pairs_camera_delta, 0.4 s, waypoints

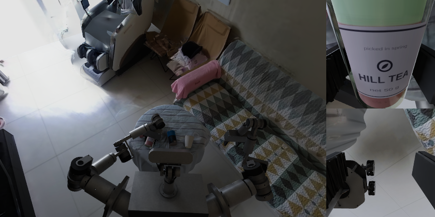R 467 242 1245, -3 55 83, 100 5 1, 72. L -99 249 1391, -17 66 73, 95 32 -6, 62. Camera 1333, 2 -56 -83

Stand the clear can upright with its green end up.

R: position x=+0 y=+0 z=+0 rotation rx=+0.0 ry=-0.1 rz=-0.1 | L: position x=+20 y=-6 z=-40 rotation rx=-1.5 ry=+29.1 rz=+1.4 grip=-6
